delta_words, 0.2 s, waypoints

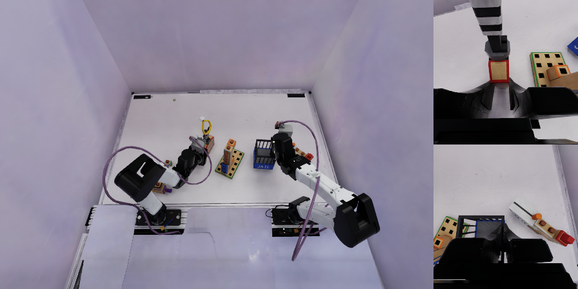R 267 831 483, 10 52 85, 99 -2 -10, 6. L -82 905 495, 42 32 85, 90 0 -44, 31. Camera 953, -2 86 51, 100 2 0

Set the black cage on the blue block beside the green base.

R left 4 down 1 away 5 tipaway 1 tipleft 1 close 6 L left 8 up 14 away 14 tipaway 3 ccw 2 tipright 1 close 31
